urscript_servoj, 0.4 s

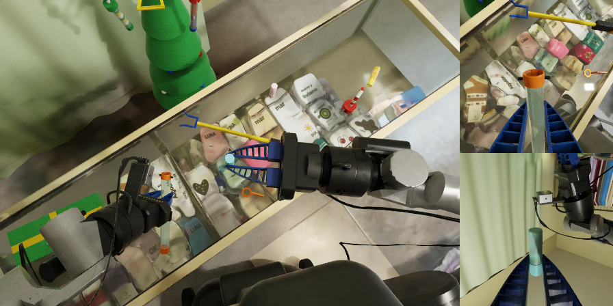R joints -16 -77 21 -140 -163 11 -4, 316 -9 337, 34 94 0, -94 34 -1, 17. L joints -69 97 -74 -140 -105 -39 -134, 323 157 119, 34 -43 -84, -46 -85 25, 22. Camera 186 31 910, 25 -6 -97, -25 -97 0
servoj([-0.2804, -1.3365, 0.3589, -2.4521, -2.8413, 0.2000, -0.0662]) # right
rq_move(214) # right
servoj([-1.2002, 1.6975, -1.2921, -2.4427, -1.8345, -0.6754, -2.3378]) # left
rq_move(201) # left

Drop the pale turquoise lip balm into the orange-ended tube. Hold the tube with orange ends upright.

rq_move(255) # right
servoj([-1.1035, 1.7596, -1.3263, -2.4846, -1.9888, -0.3467, -2.2282]) # left
rq_move(255) # left
